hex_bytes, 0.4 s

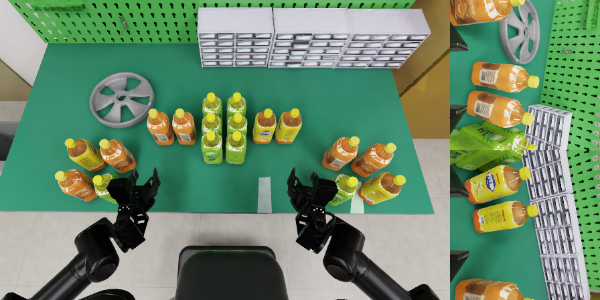R 250 803 248, 14 42 90, 97 12 -20, 61. L -266 799 251, -4 42 91, 99 -12 10, 61. Camera 1034, -1 92 38, 100 1 0

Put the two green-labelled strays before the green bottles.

90EA746F571983478E6558CF5896C788B80889E66C
